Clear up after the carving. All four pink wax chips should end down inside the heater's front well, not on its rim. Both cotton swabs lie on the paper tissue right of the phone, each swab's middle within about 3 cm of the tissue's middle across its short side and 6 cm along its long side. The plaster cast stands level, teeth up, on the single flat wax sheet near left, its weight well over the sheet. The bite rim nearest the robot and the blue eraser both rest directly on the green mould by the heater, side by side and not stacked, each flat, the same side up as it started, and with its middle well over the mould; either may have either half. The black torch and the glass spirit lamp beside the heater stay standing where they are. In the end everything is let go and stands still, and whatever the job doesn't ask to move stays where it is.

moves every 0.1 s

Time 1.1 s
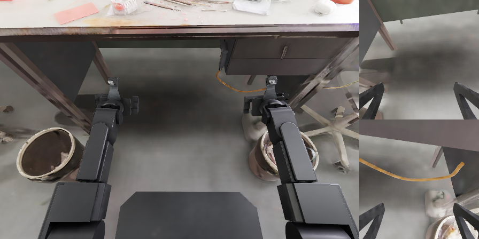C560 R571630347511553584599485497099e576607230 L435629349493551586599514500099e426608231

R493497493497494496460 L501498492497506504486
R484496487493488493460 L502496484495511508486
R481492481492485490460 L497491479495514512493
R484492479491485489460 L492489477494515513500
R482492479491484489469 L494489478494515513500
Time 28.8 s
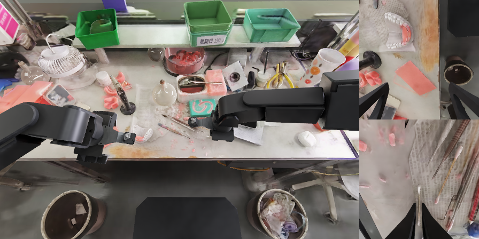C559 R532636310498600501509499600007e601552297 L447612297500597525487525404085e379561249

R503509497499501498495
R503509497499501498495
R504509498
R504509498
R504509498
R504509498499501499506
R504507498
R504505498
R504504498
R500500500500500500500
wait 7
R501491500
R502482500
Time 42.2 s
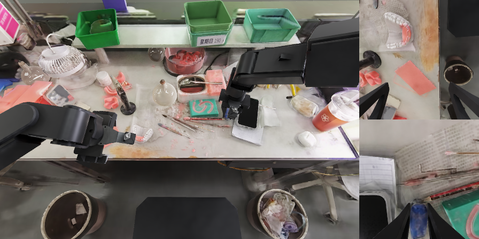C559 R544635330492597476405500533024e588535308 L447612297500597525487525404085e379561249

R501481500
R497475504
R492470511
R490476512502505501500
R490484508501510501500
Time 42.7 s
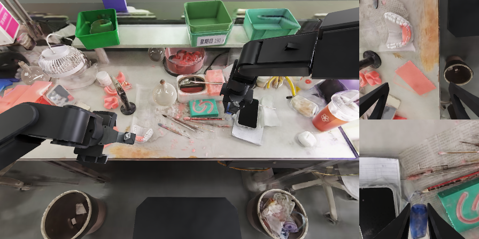C559 R544628331492597476407501537024e590532307 L447612297500597525487525404085e379561249

R491491505500515502500
R493494504500519502500
R497498502500521501500
R499498503499521501500
R496496505499521502500
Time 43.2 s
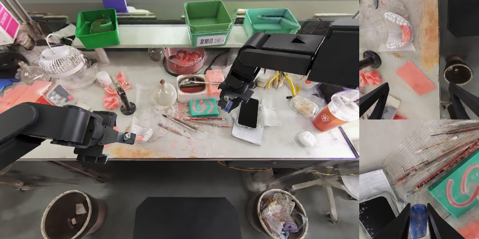C559 R541626332485597481424501565024e595539304 L447612297500597525487525404085e379561249

R496496506500521502500
R496497505500521502500
R497498504499522502500e510510491
R497498505499522502500e509499496
R507498509501519497500
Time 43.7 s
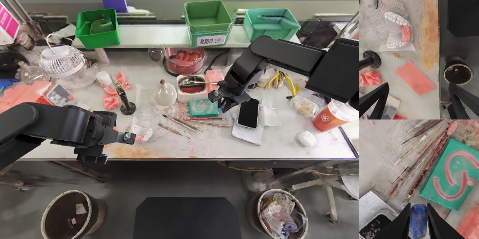C559 R538626333478597488453500588024e599548299 L447612297500597525487525404085e379561249

R503495510501520500500
R500496506500520500500
R498500501499519500500
R497500499499518501500
R494499499499518501500
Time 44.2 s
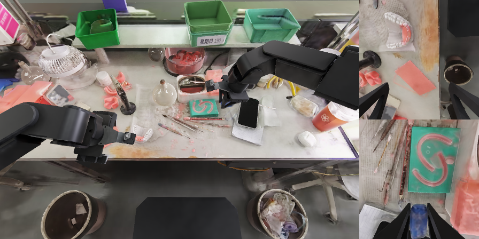C559 R538625337476597498489500599024e603550296 L447612297500597525487525404085e379561249

R494498500500518501500
R492497501500517502500
R491496500499517502500
R491497502499518502500
R490497502500518502500
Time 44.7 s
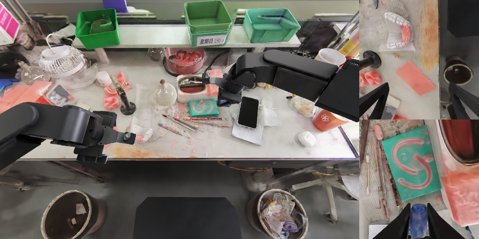C559 R536625340477597507524499597024e605555292 L447612297500597525487525404085e379561249

R491498501500518502500
R489497500499518502500
R489497500499518502500
R486497501500517503500
R485497500500517503500
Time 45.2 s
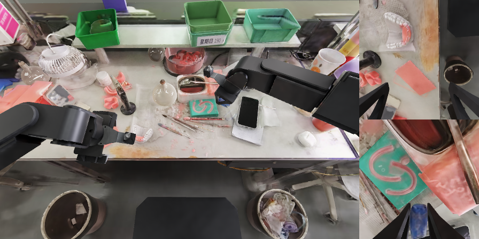C559 R536626343482597515558498581024e606561289 L447612297500597525487525404085e379561249

R482497499499516502500
R480497499500516503500
R481497501501516503500
R484498499500516502500
R484498500500517502500
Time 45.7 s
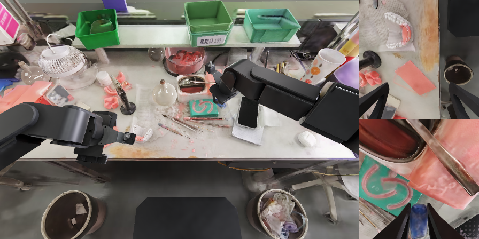C559 R535626344488597521583498556024e601567287 L447612297500597525487525404085e379561249

R482497500500516502500
R483498500500516502500
R484498500500517502500
R485498500500517502500
R485500500500513502500
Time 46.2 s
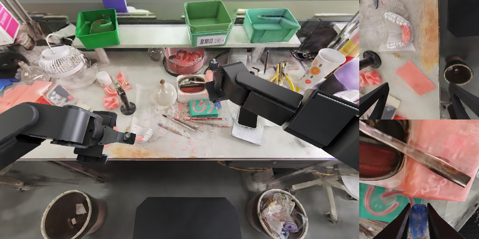C559 R532627345495597525597498525024e595573288 L447612297500597525487525404085e379561249

R485501501500510502500e485500508
R489504501500506502500e490497508
R492506500
R492501504
R491502503
